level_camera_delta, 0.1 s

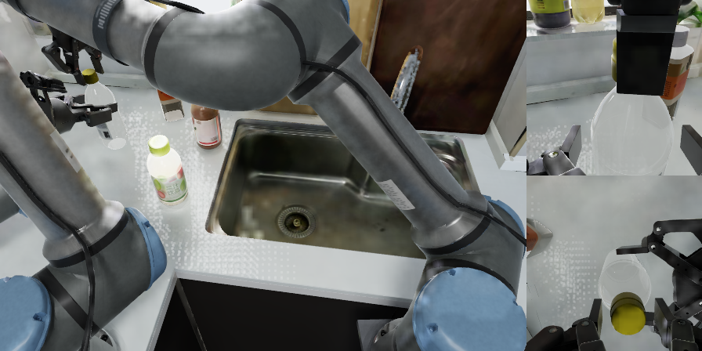R -389 437 709, 1 100 0, -49 0 -87, 47. L -389 512 711, 38 34 86, 92 0 -40, 84. Camera 840, -1 74 68, 100 1 0

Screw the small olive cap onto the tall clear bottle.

R499499500500500500503 L500500500500500500503
